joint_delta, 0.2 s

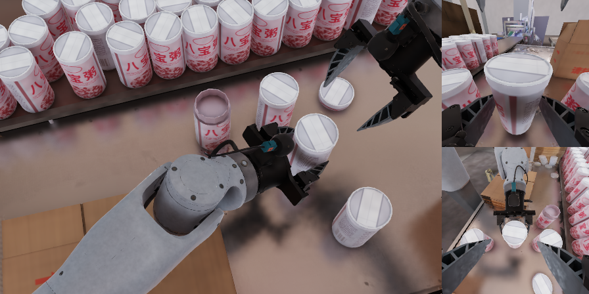R joints -16 -24 13 -80 32 -1 87, 399 -242 211, -13 60 -79, 98 21 0, 81. L joints 55 -72 -22 -87 -33 20 -15, 390 -206 88, 26 -87 -43, -96 -29 0, 63. Camera 113 26 797, 41 -12 -90, -28 -96 0

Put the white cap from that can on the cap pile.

R500500500500500500500501 L498501499499501496500459
